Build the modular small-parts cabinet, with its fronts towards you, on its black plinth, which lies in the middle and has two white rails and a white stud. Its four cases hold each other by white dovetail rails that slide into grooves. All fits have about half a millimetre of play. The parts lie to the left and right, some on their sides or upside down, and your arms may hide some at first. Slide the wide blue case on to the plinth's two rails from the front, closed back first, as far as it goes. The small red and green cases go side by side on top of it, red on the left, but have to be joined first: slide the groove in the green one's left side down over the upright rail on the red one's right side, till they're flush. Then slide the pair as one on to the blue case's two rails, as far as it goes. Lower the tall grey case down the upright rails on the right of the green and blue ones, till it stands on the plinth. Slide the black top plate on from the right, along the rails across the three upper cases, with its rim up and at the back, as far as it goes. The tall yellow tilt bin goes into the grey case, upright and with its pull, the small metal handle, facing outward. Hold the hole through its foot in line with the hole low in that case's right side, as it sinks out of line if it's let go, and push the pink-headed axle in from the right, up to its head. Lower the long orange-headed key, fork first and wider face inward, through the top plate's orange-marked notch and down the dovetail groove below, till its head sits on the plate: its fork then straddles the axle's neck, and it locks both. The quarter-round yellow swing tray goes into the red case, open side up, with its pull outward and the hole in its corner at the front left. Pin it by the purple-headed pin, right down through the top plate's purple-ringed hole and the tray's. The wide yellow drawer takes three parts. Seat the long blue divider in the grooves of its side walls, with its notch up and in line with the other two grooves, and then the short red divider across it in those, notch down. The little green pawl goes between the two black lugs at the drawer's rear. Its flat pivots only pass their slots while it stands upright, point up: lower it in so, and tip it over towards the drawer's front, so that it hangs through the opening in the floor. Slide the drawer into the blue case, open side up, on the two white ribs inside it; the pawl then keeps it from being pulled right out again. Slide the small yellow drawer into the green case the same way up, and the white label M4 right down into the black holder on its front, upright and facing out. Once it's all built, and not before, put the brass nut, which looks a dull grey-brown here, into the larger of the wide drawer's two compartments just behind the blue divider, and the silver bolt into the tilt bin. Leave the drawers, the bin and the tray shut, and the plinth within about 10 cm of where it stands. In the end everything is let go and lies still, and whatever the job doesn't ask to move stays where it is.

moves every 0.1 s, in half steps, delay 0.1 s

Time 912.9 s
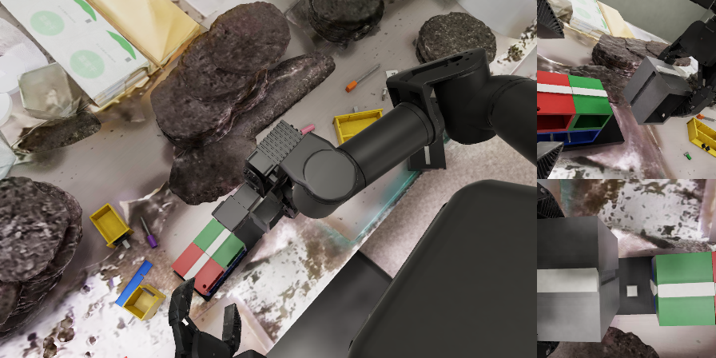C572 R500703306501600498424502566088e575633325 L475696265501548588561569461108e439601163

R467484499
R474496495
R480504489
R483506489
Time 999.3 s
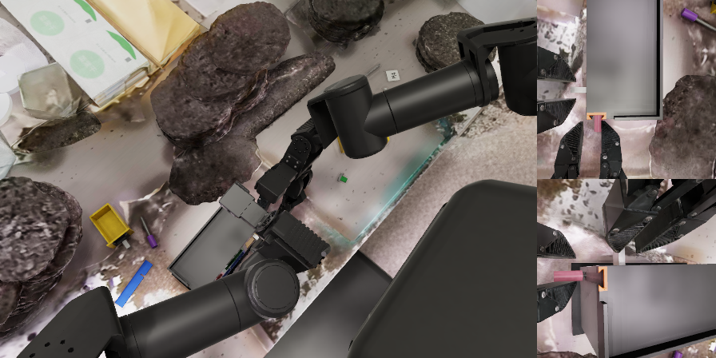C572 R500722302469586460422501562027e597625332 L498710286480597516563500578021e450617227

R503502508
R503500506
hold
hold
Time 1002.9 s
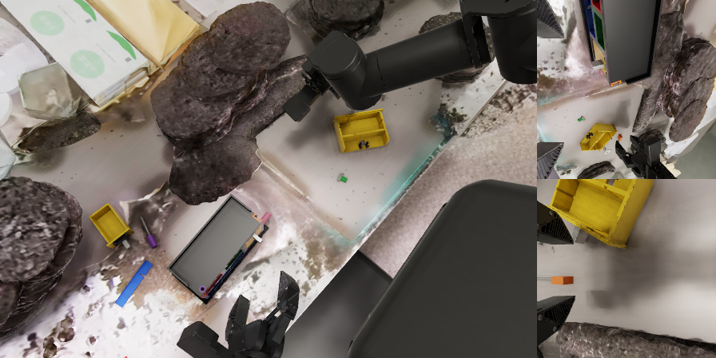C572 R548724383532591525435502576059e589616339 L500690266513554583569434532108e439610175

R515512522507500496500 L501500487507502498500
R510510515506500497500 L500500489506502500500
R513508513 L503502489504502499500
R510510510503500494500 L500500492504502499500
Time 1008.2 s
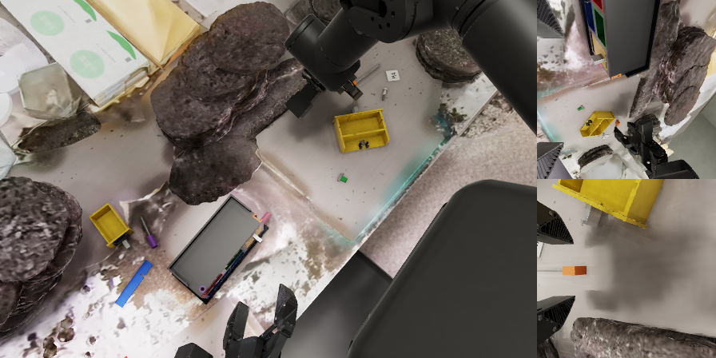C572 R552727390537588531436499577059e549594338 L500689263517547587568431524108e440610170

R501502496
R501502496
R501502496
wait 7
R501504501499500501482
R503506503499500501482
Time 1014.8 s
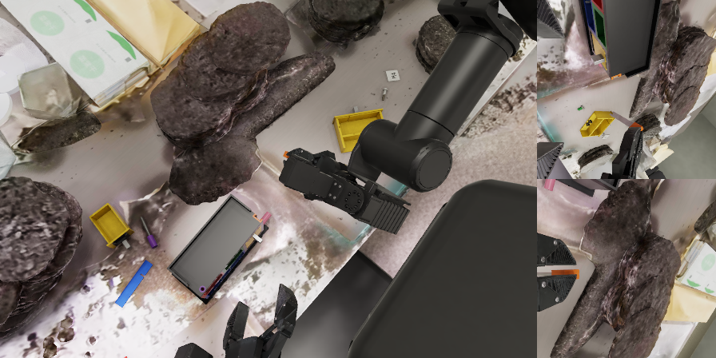C572 R511686322454569556544463582012e588603344 L500689263517547587568431524108e440610170

R471470450492508528490
R477478452492504523490
R479480455492504523490
R474472452491508527490
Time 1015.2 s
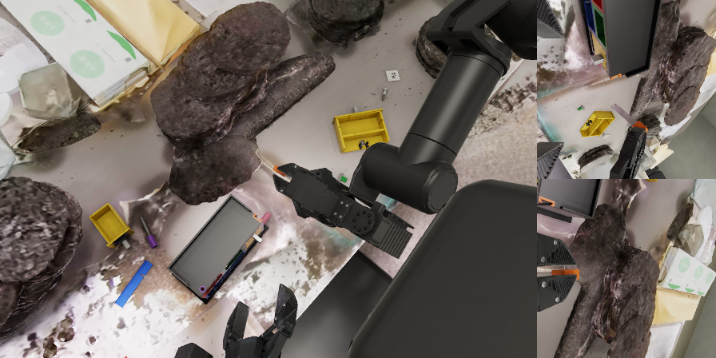C572 R505679313443561555552475582012e589612340 L500689263517547587568431524108e440610170

R487484459489510520490e556580448
R487486462490508519490e533560454
R482482464492506520490
R484484465492504517490
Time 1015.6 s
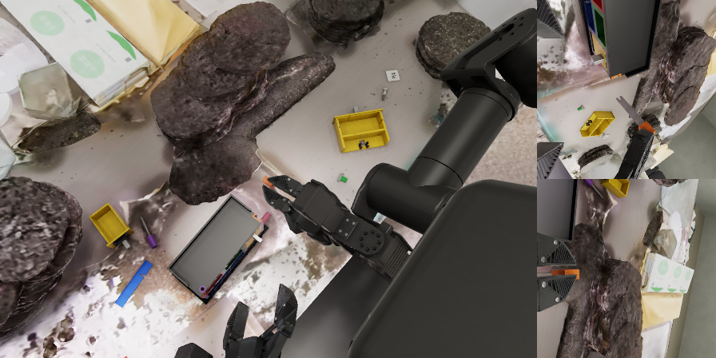C572 R501675305437555555559489580012e597625332 L500689263517547587568431524108e440610170

R487486473495504514490
R493492485497504509490e514526474
R494504489497502506490
R491508489497502506490
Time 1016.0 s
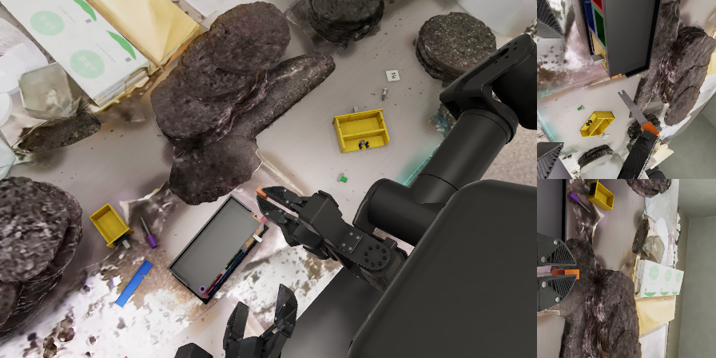C572 R499673301434551554561495579012e598630327 L500689263517547587568431524108e440610170

R491510489497502506490
R491508489e515524473
R493508487499500504490e521526467
R494508489497502506490
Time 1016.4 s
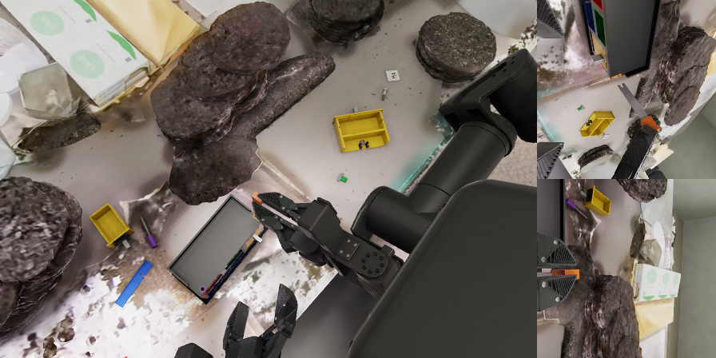C572 R497674298432549554562499579012e599634323 L500689263517547587568431524108e440610170

R496510490
R496504496
Re510508487
Re511506489
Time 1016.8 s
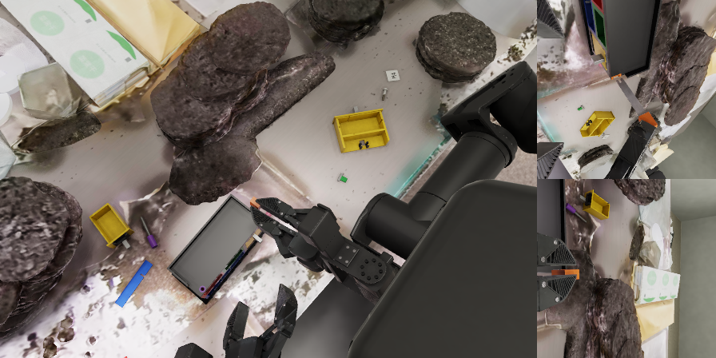C572 R496675297432549554562500578012e601636320 L500689263517547587568431524108e440610170

hold
hold
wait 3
R500506500499502501490
R501512501497502500490
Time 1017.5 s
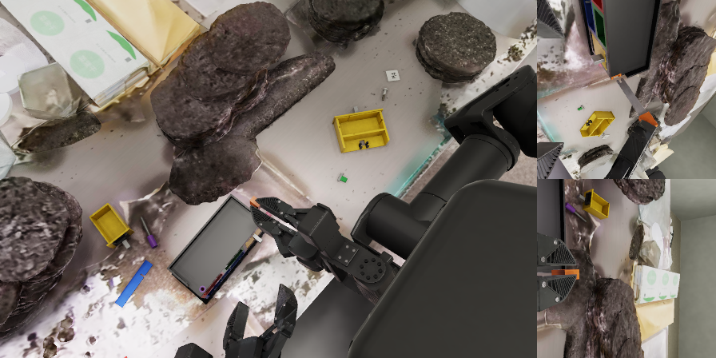C572 R496675297432549554563501578012e602637319 L500689263517547587568431524108e440610170

R503512503
R501504504e508506489
R501502504e508506489
R503502500
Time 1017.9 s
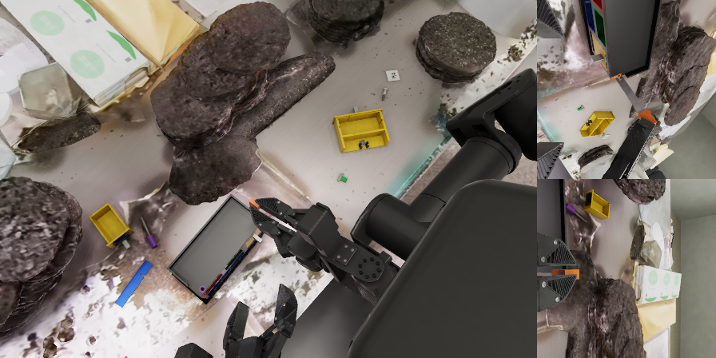C572 R496676297432549554563501578012e603637318 L500689263517547587568431524108e440610170

R500502500
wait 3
R501502501501500499505
hold
R501504501
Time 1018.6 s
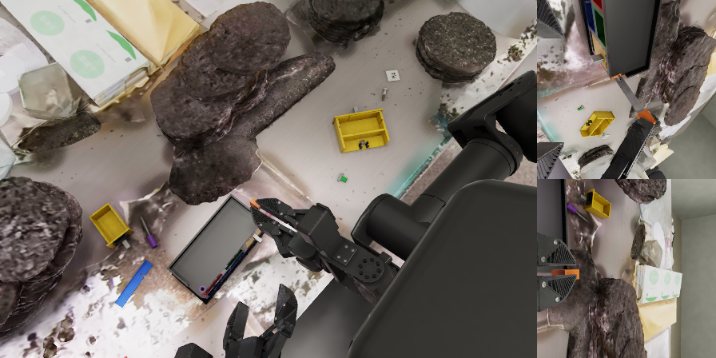C572 R496676297432550554563501578012e604638317 L500689263517547587568431524108e440610170

R501504501e518510478
R501506501e524512473
R504508499
R503506500
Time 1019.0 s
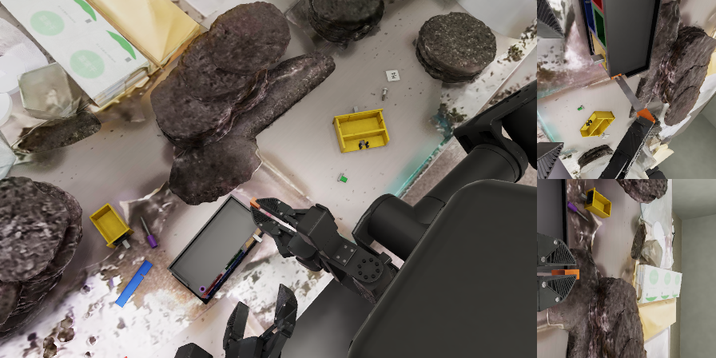C572 R496677297432550554563501578012e606639314 L500689263517547587568431524108e440610170

R500506500
R500508503e515508479
R500508500e519510474
R503510500
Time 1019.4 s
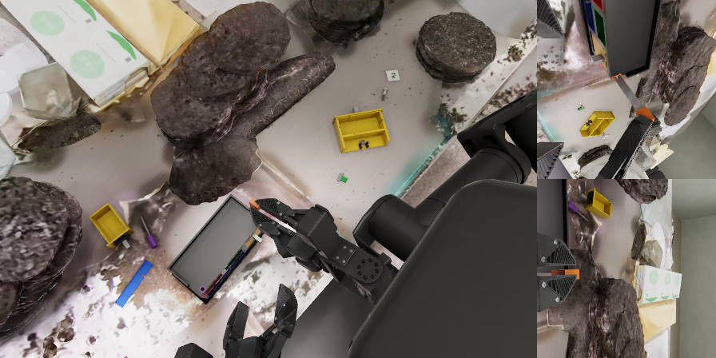C572 R496678297432549554563501578012e608640312 L500689263517547587568431524108e440610170

R503510500
R503512500
R501512499e514506480
R501508499e512506481
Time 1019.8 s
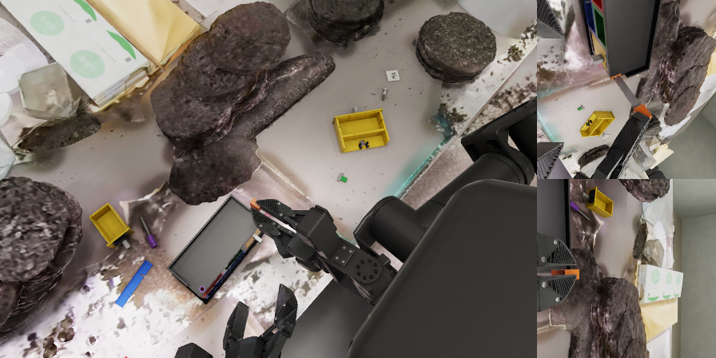C572 R496680297432549554563500578012e609640310 L500689263517547587568431524108e440610170

R503506500
hold
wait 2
R500518500
R500536500
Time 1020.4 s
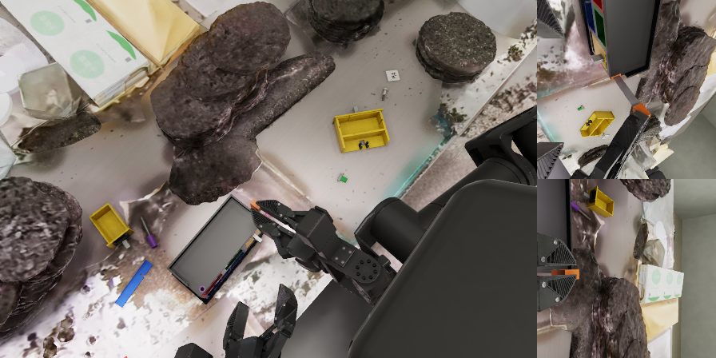C572 R496681297432549554563501578012e610641308 L500689263517547587568431524108e440610170

R501544499
R503544497
R503544497e507510476
R507556496e507510476
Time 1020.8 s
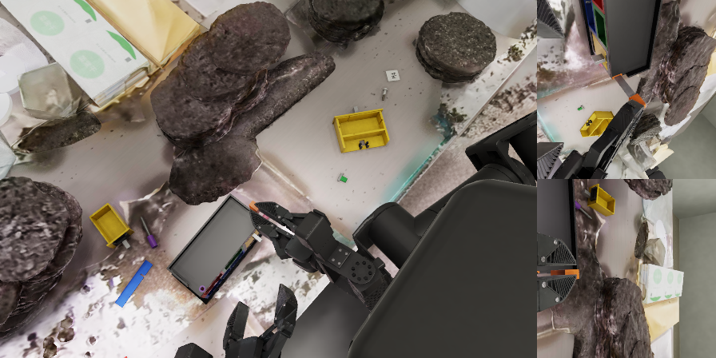C572 R494686298431546555563502577012e611642305 L500689263517547587568431524108e440610170

R513554493497500492500
R517562491497498489500
R508540491
R506534494
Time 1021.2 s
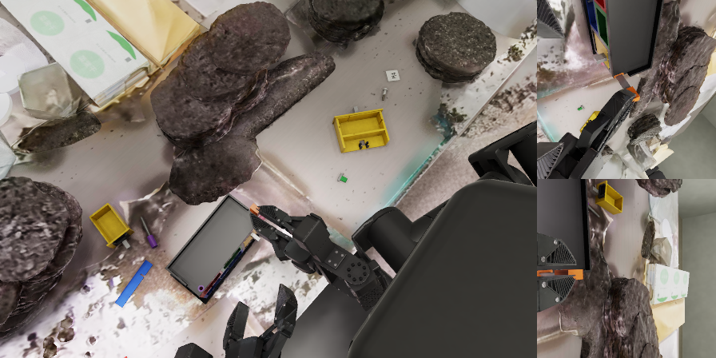C572 R495694298432549555563501577012e611644303 L500689263517547587568431524108e440610170

R506526494
R507522496
R507520496
R507522493
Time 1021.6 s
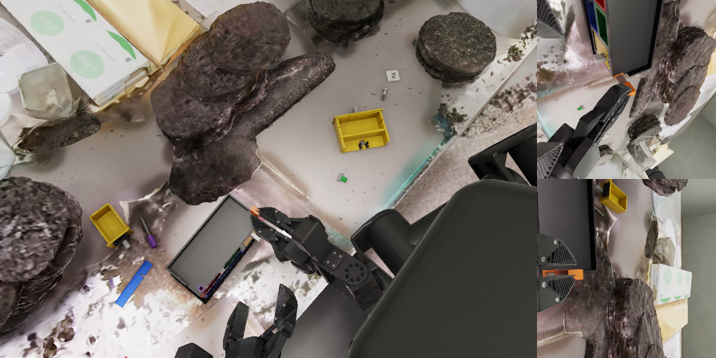C572 R495697298432549555563501577012e611644302 L500689263517547587568431524108e440610170

R507522493
R507522493
R508524494
R508518494
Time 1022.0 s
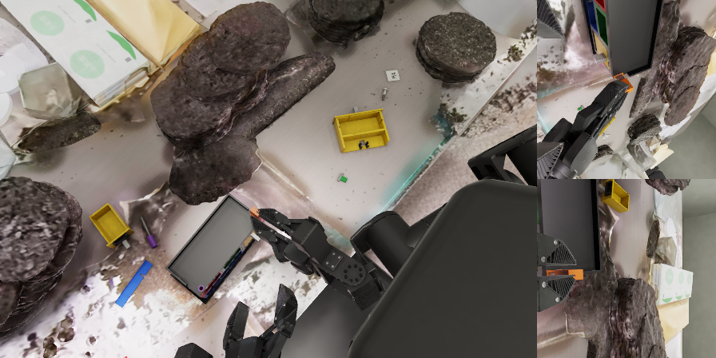C572 R495699298432548555563501577012e610645301 L500689263517547587568431524108e440610170

R508512494
R506510494
R506510494
R507510493
R507510493
R506510494
R506510494
R507508493
R507508493
R506508494
R506508494
R507508493
R504512496
R503516497
R501520499500496497500
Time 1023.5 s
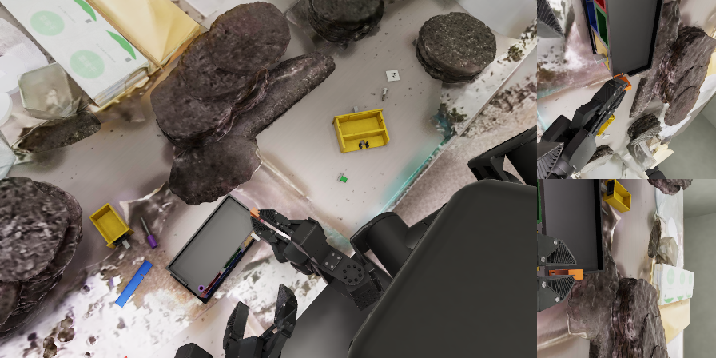C572 R495701298432549555563501578012e610645301 L500689263517547587568431524108e440610170

R500518500
R500510500
R501504499
R501504499
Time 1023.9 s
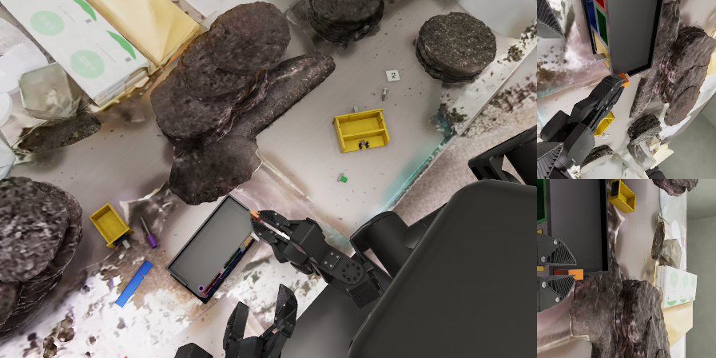C572 R495703298431549554562501578012e610645301 L500689263517547587568431524108e440610170

R501504499
R501504499
R501504499
R501504499
R503504500
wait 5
R501502499500500500514
R501502499500500500514
R500498500500500500511
R497494500500500503505
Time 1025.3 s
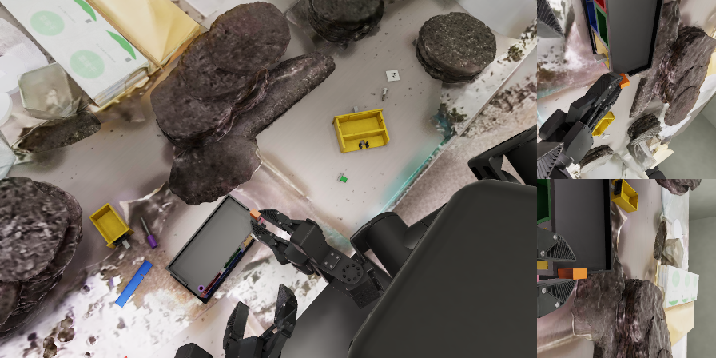C572 R496704298432550553562500579024e610645301 L500689263517547587568431524108e440610170

R497492500
R497494500
R496494499
R496492499
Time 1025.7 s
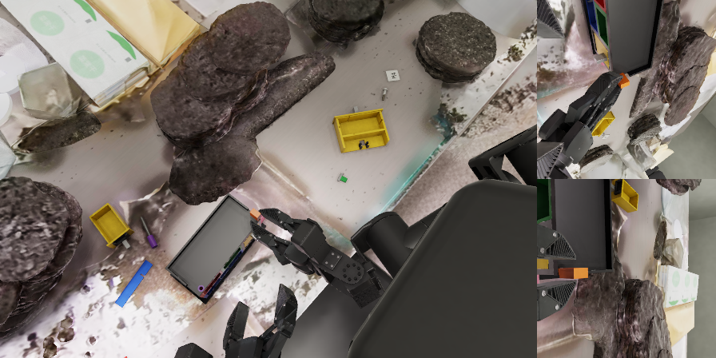C572 R496704298432550553562500579025e611645301 L500689263517547587568431524108e440610170

R501490496
R506486491
R508484489
R508482489
R510484490
R508484491
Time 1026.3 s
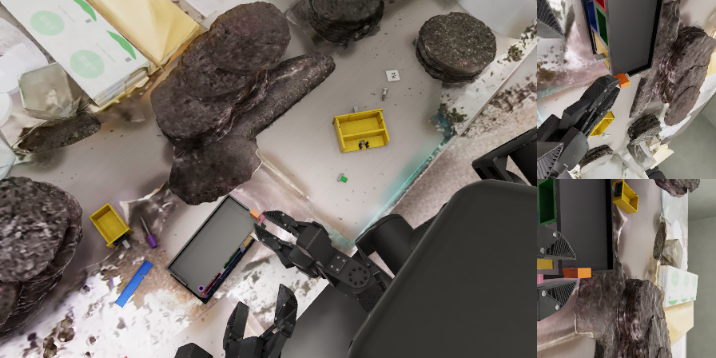C572 R498702296432550553562500579025e612644301 L500689263517547587568431524108e440610170

R507484490
R506484491
R503490494
R499492499
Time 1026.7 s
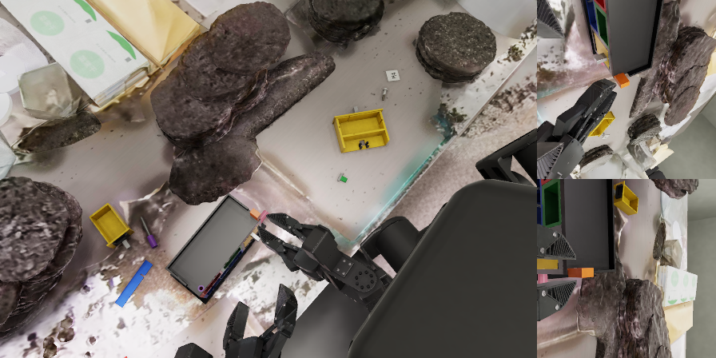C572 R500701295432550553562500579025e613644301 L500689263517547587568431524108e440610170

R497492500
R497492500
R497492500
R496492499
R497492500
R497494500
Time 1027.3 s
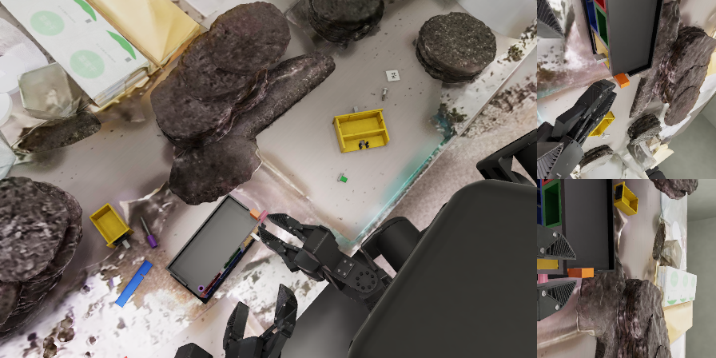C572 R500701295431549553562501579025e613643301 L500689263517547587568431524108e440610170

R497496500
hold
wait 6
R501496501500496503524 L484510476494502506491
R504494501499494504524 L468522455487504510491
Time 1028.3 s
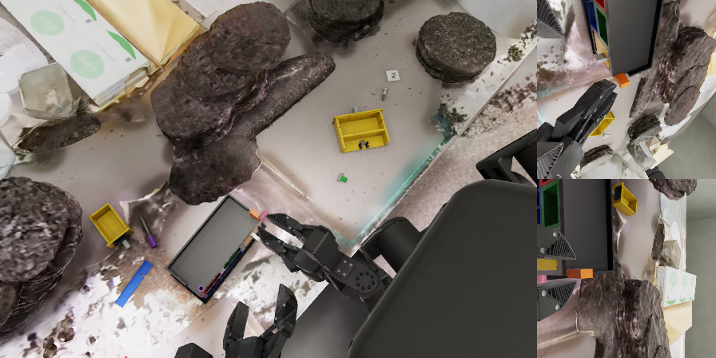C572 R499700294430549553561501579031e614643302 L500690262517548586569432525107e440608169

R507496501499492504518 L461526448483502512492
R510492498497486511507 L460522450485502513487
R514488497499482516500 L460524447485504513490
R520494500499482513500 L460524447486504512493e523462433
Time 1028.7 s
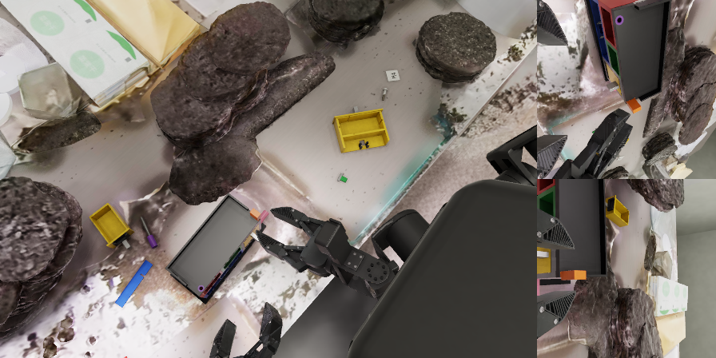C572 R500697295422543546553507584049e618639305 L492696250514560579575442530093e441600160

R520496500497482514500 L460522450486502512489e533466426
R520494503497480514500 L455522448485500513491
R518496501499480513500 L458518454486502512494
R517492503500482514500 L460522453486504512500
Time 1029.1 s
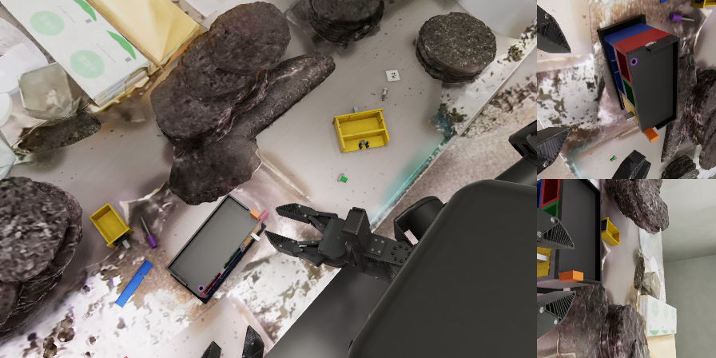C572 R503694295412534533539515591049e622634309 L484701239511569571581452534082e447594147

R518494501497482514500 L458522451486504512500
R518496501499482513500 L458522451486502512500
R520494503499480513500 L454524450485502513500
R518492501499480516500 L454524450485504513500
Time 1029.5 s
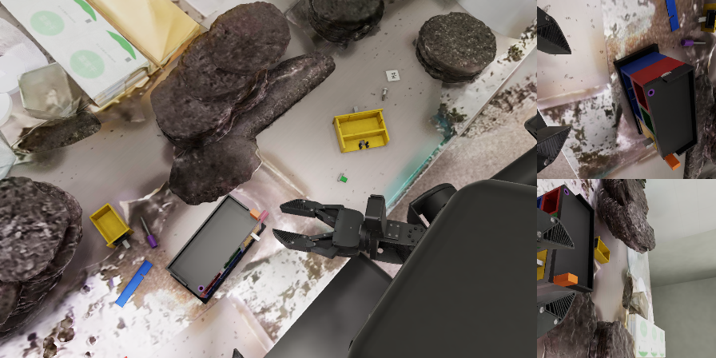C572 R506691294405523519524520595049e625630312 L477707228508578562585463536082e455590137

R517494505500482514500 L454522453486504512500e521490481
R514494503499482513500 L455524451485504510500e511488489
R514492505497482514500 L460528444483506509500
R514492505499482516500 L461526445485504510500
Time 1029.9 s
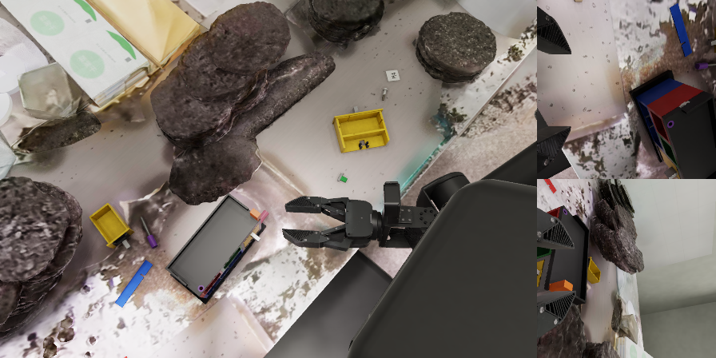C572 R508689294401512506508524597049e625629313 L469712217504585553589473536082e460589133

R516492504500482514500 L458524448485504510500
R514490503499480516500 L460526444482506510500
R513490504499480516500 L457524447485506510500
R513492504500482514500 L460524447485504510500
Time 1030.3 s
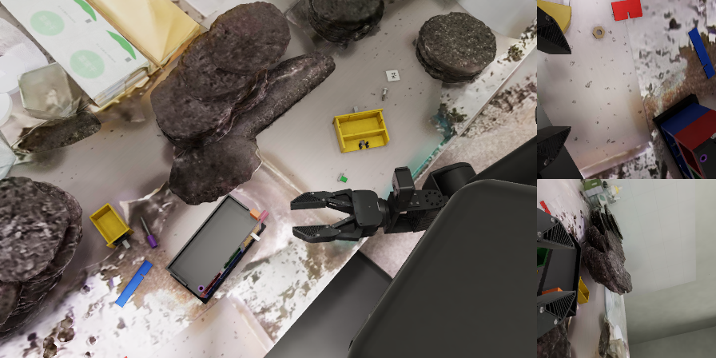C572 R512686294400500491491525596049e623630313 L460717207500590543592484535082e461588132

R511490503500482514500 L460526444483504509500
R511492503499484513500 L462524450483506509500e487496510
R506496503500490508500 L474514469489504506500e487496510
L483512475492504503500
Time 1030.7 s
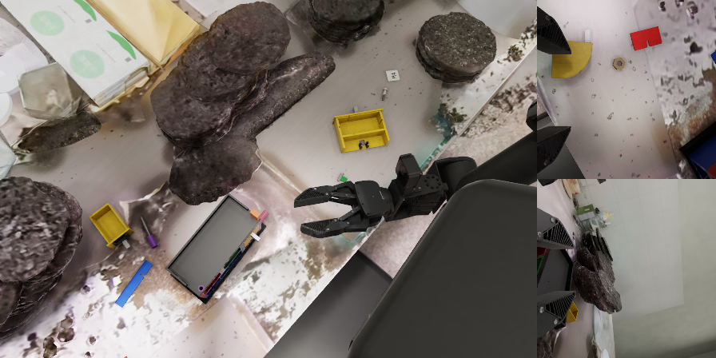C572 R514684295402491481479525595049e621631313 L454721198496594533594492533082e460588132

L483514472492502503500
L481512473493502504500
L485510478493502504500
L488508480494502503500
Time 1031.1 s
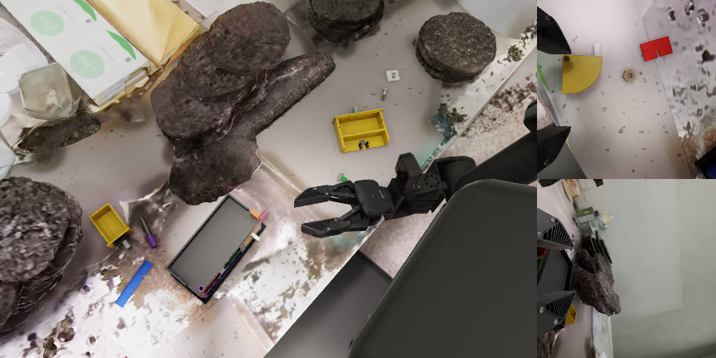C572 R514684295402491480479524595049e621632313 L450724193494596528595496532082e459588133

L488506486496502501500
L490506487496502501500
L491506489497502503500
L491506489497502503500
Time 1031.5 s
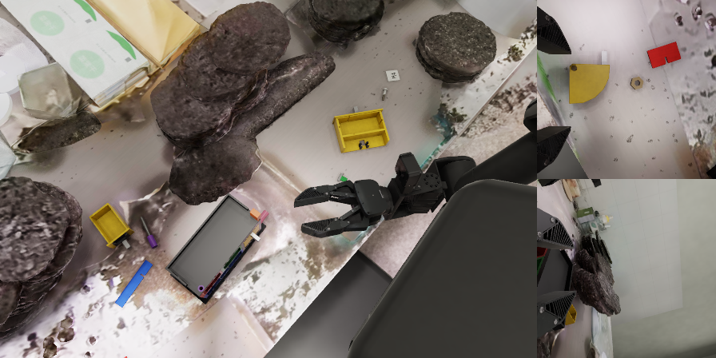C572 R514684295402491480479524595049e620632313 L448725190493596526595498530082e459588133

L493506487496500501500
L497504492
L499502496
hold
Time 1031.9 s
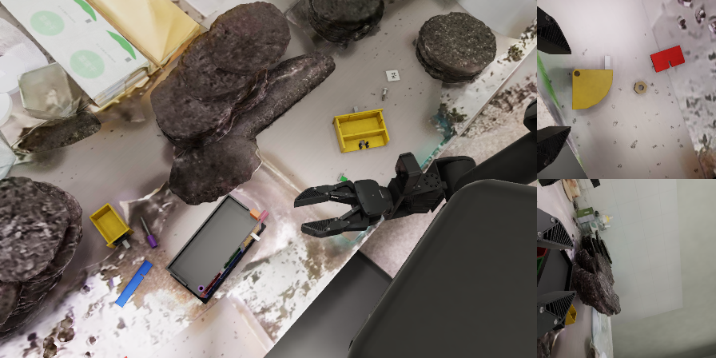C572 R514684295402491480479524595049e620632313 L447725189492597525595500530082e458588134

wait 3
L499512501500500500488
L497524503500500500488
L499530504500502500490
L500528503
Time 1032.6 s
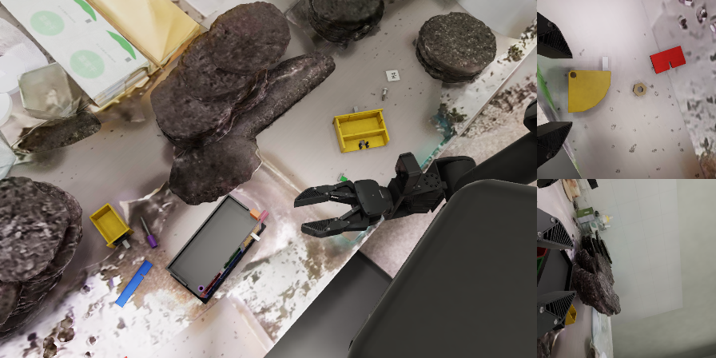C572 R514684295402491480479524595049e620632313 L447729190492596525595500530071e454590138

L501524501
L501520501
L501514501
L501512501
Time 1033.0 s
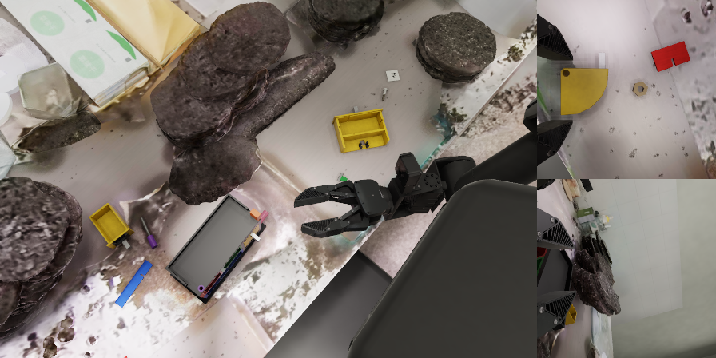C572 R514684295402491480479524595049e620632313 L447733191492597525596500530070e450592143

L501514501
L501516501
L500514500
L501506499500500500460
